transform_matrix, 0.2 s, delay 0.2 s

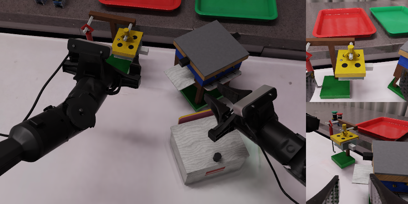R 354 -77 219, 70 68 -20, 70 -72 0, 33. L 414 147 237, 93 -13 -34, -14 -99 -1, 99. Camera 2 15 752, 51 6 -86, 11 -99 0
right matrix: 0.142 0.697 0.703 0.354 0.136 -0.717 0.684 -0.077 0.981 -0.001 -0.196 0.219; gripper: 0.033
left matrix: 0.336 -0.142 0.931 0.414 -0.057 -0.990 -0.130 0.147 0.940 -0.009 -0.341 0.237; gripper: 0.099

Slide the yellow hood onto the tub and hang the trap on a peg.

done
